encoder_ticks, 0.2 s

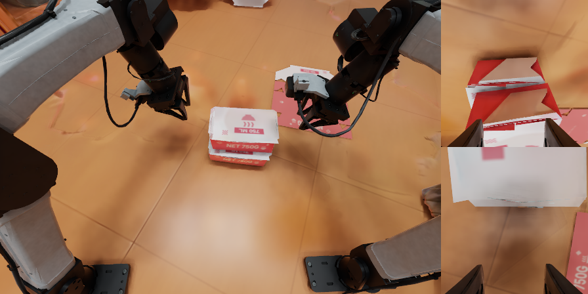R joints 5 102 94 -78 -19 -77, 336 -222 176, 3 34 -94, 99 -12 -1, 44. L joints -25 120 119 -80 18 -107, 375 81 174, 0 -34 -94, 99 -14 5, 43. Camera 48 1 545, 50 -3 -87, -3 -100 1
2110,3208,3120,1160,1827,1174,44,1766,3418,3406,1138,2251,826,43

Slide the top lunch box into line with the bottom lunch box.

done
